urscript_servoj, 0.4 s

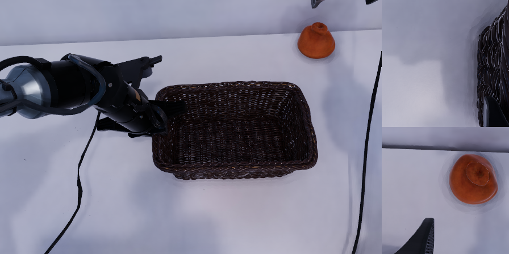R joints 1 124 -118 1 65 -1, 534 -287 194, 39 1 -92, 4 -100 0, 100. L joints -34 102 -60 -11 34 -28, 307 78 93, 20 -28 -94, 3 -96 29, 17. Camera 1 1 619, 51 2 -86, -1 -100 -3
servoj([0.0215, 2.1615, -2.0663, 0.0162, 1.1313, -0.0185]) # right
rq_move(0) # right
servoj([-0.5875, 1.7793, -1.0397, -0.1857, 0.5970, -0.4879]) # left
rq_move(212) # left

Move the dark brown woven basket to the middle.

servoj([-0.5942, 1.7446, -1.0734, -0.1559, 0.6640, -0.5166]) # left
rq_move(255) # left
